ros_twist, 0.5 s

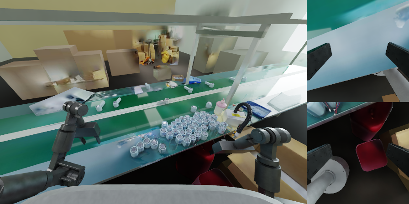R 409 -419 129, 30 2 -95, 2 -100 -2, 94. L 477 427 138, 1 -1 -100, 3 -100 1, 94. Base. Camera 55 -1 783, 81 0 -58, 0 -100 0

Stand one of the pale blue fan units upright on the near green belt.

right_twist: {linear: {x: 0.000, y: 0.000, z: 0.000}, angular: {x: 0.00, y: 0.00, z: 0.00}}
right_gripper: {position: 0.094}
left_twist: {linear: {x: 0.000, y: 0.000, z: 0.000}, angular: {x: 0.00, y: 0.00, z: 0.00}}
left_gripper: {position: 0.094}
cmd_vel: {linear: {x: 0.048, y: -0.007}, angular: {z: 0.075}}
